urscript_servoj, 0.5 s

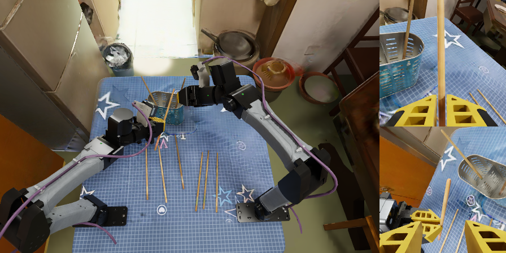R joints 31 90 88 -36 -30 27, 338 -15 296, 34 78 -53, 45 -63 -63, 36. L joints -33 68 43 -1 16 -11, 292 65 206, 57 -70 -43, -64 -71 30, 5. Camera -110 -19 920, 47 -2 -88, -3 -100 1
servoj([0.5345, 1.5762, 1.5434, -0.6295, -0.5197, 0.4706]) # right
rq_move(157) # right
servoj([-0.5727, 1.1908, 0.7508, -0.0206, 0.2819, -0.1984]) # left
rq_move(241) # left

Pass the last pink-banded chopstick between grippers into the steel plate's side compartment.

servoj([0.5199, 1.5682, 1.5725, -0.6390, -0.5339, 0.4808]) # right
servoj([-0.5607, 1.2119, 0.7591, 0.0862, 0.3411, -0.1679]) # left
rq_move(255) # left
